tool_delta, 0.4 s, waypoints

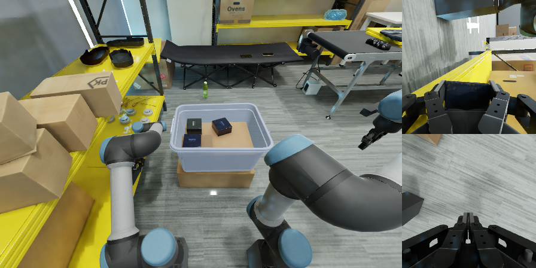R 675 537 441, 0 100 0, 91 0 41, 1. L -443 946 595, 0 30 -95, -8 -95 -30, 58. Camera 1240, -1 72 69, 100 2 0

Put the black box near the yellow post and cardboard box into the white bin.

R500500500500500500499 L500505497500500501460
